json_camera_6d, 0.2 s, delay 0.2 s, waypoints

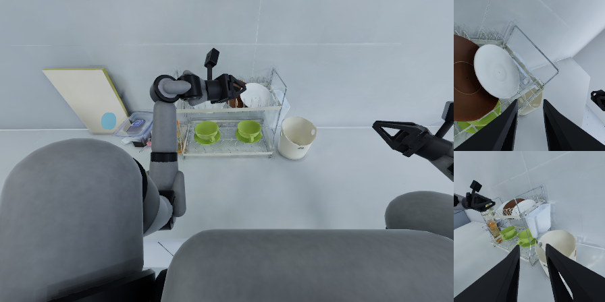R 431 -72 455, -70 -55 45, 67 -30 67, 30. L 44 -204 527, 82 -23 53, 55 6 -83, 30. Base. Camera 563, 0 -70 -72
{"right": {"position": [0.431, -0.072, 0.455], "rotation": [0.233, -0.778, -0.583, 0.675, -0.302, 0.673], "gripper": 0.030}, "left": {"position": [0.044, -0.204, 0.527], "rotation": [-0.164, -0.971, -0.176, 0.554, 0.057, -0.831], "gripper": 0.030}, "base": [0.000, 0.000, 0.000]}

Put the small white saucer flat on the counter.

{"right": {"position": [0.431, -0.073, 0.455], "rotation": [0.233, -0.778, -0.583, 0.675, -0.302, 0.673], "gripper": 0.030}, "left": {"position": [0.043, -0.244, 0.563], "rotation": [-0.157, -0.984, -0.080, 0.585, -0.028, -0.811], "gripper": 0.030}, "base": [0.000, 0.000, -0.001]}
